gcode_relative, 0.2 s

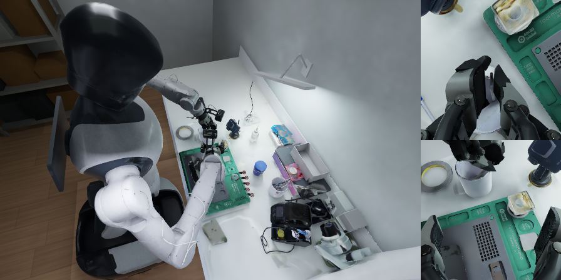R 365 81 183, 27 86 -42, 95 -30 0, 105. L 403 212 113, 43 -29 -86, -57 -82 0, 3. Camera 173 -505 1085, 17 55 -82, 96 -28 1

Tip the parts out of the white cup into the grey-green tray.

T1 G91 G1 X0.0 Y0.0 Z0.0 A0.0 B0.0 C0.0 S105.3
T2 G91 G1 X0.4 Y-0.1 Z0.1 A0.0 B0.0 C0.0 S0.0
